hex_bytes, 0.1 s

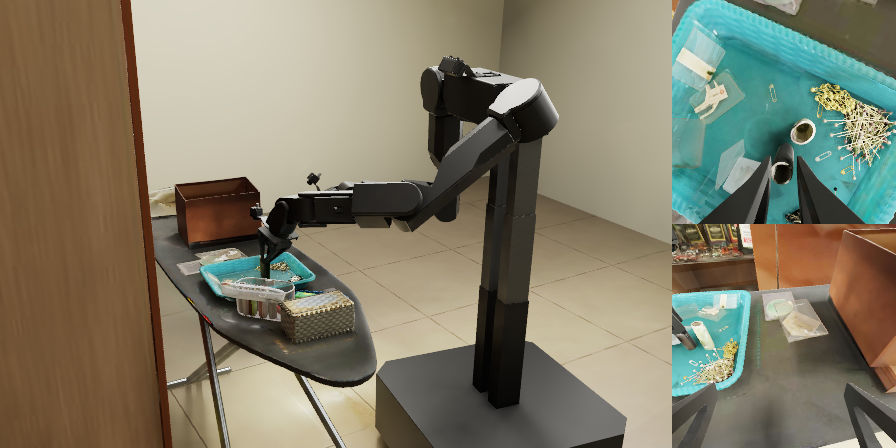R -113 716 2008, -88 36 -30, -32 2 95, 99. L -184 756 1803, -39 90 16, 60 12 79, 20. Camera 823, 0 34 94, 100 0 0

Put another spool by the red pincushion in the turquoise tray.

8008008008008008000268008008008098037FCB12
